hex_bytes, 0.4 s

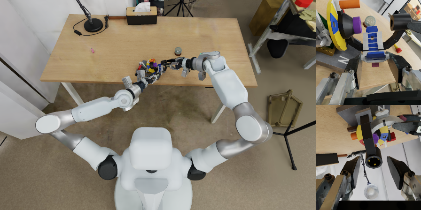R 54 751 691, -79 43 44, -56 -21 -80, 45. L 3 812 659, 59 26 77, 70 -64 -32, 38. Camera 877, 1 88 48, 100 -1 0

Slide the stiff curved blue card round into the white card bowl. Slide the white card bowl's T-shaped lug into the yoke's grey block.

7FF8018838028018008BF800800800800800800BBA
